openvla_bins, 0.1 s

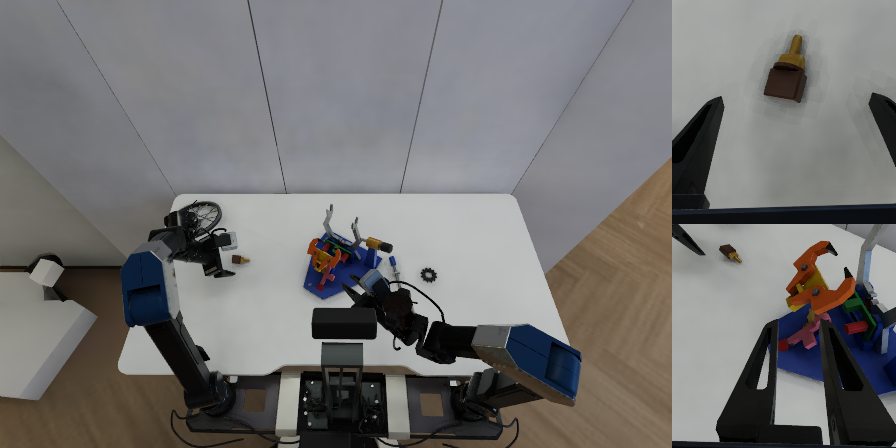R 33 138 826, -65 -44 62, 74 -56 38, 27. L -315 100 1017, 40 22 89, 30 89 -35, 95. Camera 951, -1 -57 -82

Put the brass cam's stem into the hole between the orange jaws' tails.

128 128 128 128 128 128 71 127 126 128 120 135 123 255
